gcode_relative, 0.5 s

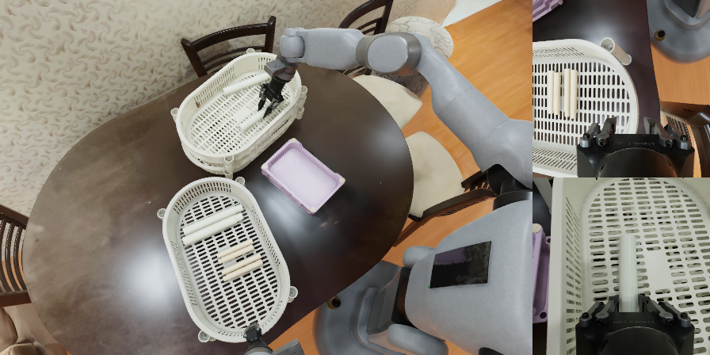R 647 -459 117, 28 31 -91, 87 -47 10, 28. L 383 233 196, 13 -24 -96, -70 67 -26, 43. Camera 368 218 1107, 15 -40 -90, -93 -36 0

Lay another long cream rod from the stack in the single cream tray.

T1 G91 G1 X-0.3 Y-0.3 Z-0.4 A0.3 B0.1 C0.1 S0.0
